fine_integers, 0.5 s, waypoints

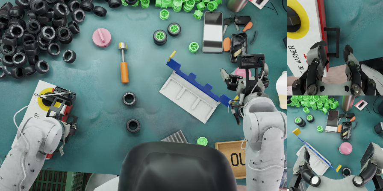R 459 -251 229, 80 11 -59, 14 -99 0, 120. L 258 296 103, 22 -7 -97, -27 -96 1, 36. Camera 167 31 1299, 17 1 -99, 7 -100 0
45944,-25072,22857,-27395,-1950,-13886,12020,25843,29567,10288,30553,-4150,3495,3606

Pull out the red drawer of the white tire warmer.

45944,-25072,22857,-27395,-1950,-13886,12020,24417,29401,9261,30760,-4332,2798,3601
